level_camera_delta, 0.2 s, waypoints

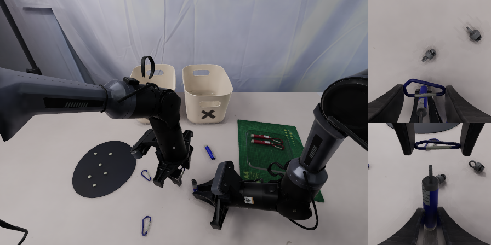R 42 469 230, -81 50 31, 36 1 93, 12. L -9 415 257, 18 98 -7, 43 -2 90, 44. Camera 493, 0 68 74, 100 0 0

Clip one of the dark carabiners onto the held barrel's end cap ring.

R498500498499499498488 L510498494498499500456
